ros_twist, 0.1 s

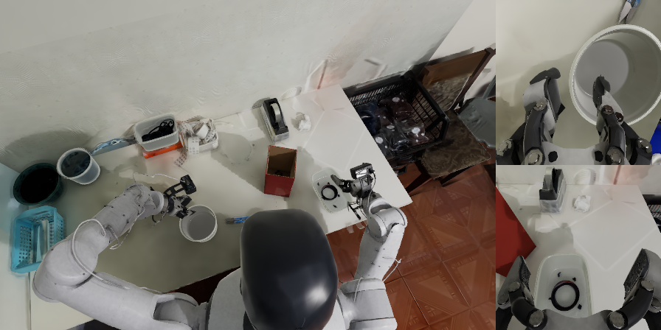R 455 -352 188, 93 24 -28, 26 -97 1, 120. L 390 261 95, 12 -50 -86, -87 -47 15, 37. Camera 42 48 1188, 42 -3 -91, -9 -100 -1

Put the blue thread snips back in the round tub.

right_twist: {linear: {x: 0.000, y: 0.000, z: 0.000}, angular: {x: 0.00, y: 0.00, z: 0.00}}
right_gripper: {position: 0.120}
left_twist: {linear: {x: -0.038, y: -0.230, z: 0.026}, angular: {x: 0.25, y: -0.19, z: -0.56}}
left_gripper: {position: 0.038}
